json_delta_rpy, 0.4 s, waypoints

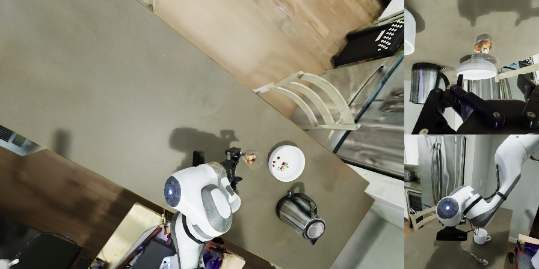R 556 116 139, 39 -66 -64, 86 50 1, 88. Camera 576 465 771, -1 -24 -97, 57 -80 19

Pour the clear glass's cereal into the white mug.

{"arm": {"position": {"x": 13.0, "y": -17.6, "z": -34.6}, "rotation": {"roll": 0.0, "pitch": 0.5, "yaw": 0.0}}}
